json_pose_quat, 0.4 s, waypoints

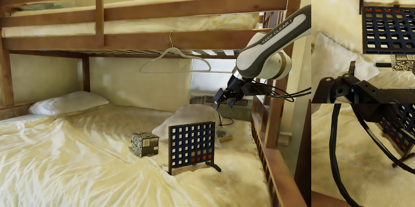R 595 -220 397, 49 -14 -86, 27 96 0, 88. Camera 189 596 572, 71 -68 -19, -69 -72 4
{"arm": {"position": [0.595, -0.220, 0.397], "rotation": [0.259, 0.134, 0.956, -0.036], "gripper": 0.088}}

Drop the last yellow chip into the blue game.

{"arm": {"position": [0.590, -0.219, 0.400], "rotation": [0.256, 0.130, 0.957, -0.032]}}
